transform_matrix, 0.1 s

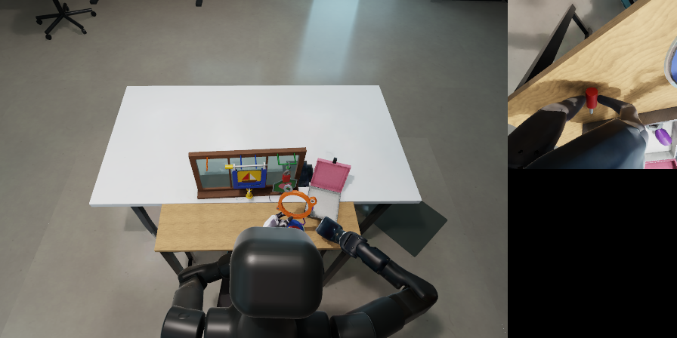R 399 -256 8, 26 -18 -95, 55 83 0, 12, tips 1 93 167, 1 130 179, -12 97 120, -32 101 120, -51 103 118. L 390 -95 204, 17 -82 54, 87 -13 -48, 12, tips -13 113 154, -13 153 160, 5 116 106, 20 117 104, 41 119 104. Camera -81 41 1200, 56 1 -83, 3 -100 1
right matrix: -0.793 0.550 0.260 0.399 0.522 0.835 -0.176 -0.256 -0.313 -0.004 -0.950 0.008; gripper: 0.012; thumb: 0.001 0.093 0.167; index: 0.001 0.130 0.179; middle: -0.012 0.097 0.120; ring: -0.032 0.101 0.120; little: -0.051 0.103 0.118
left matrix: -0.462 0.870 0.173 0.390 -0.554 -0.131 -0.822 -0.095 -0.692 -0.476 0.543 0.204; gripper: 0.012; thumb: -0.013 0.113 0.154; index: -0.013 0.153 0.160; middle: 0.005 0.116 0.106; ring: 0.020 0.117 0.104; little: 0.041 0.119 0.104

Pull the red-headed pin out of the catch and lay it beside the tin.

right matrix: -0.794 0.550 0.259 0.399 0.522 0.835 -0.175 -0.256 -0.313 -0.004 -0.950 0.007; gripper: 0.000
left matrix: -0.463 0.870 0.172 0.390 -0.553 -0.132 -0.823 -0.095 -0.693 -0.476 0.542 0.204; gripper: 0.000
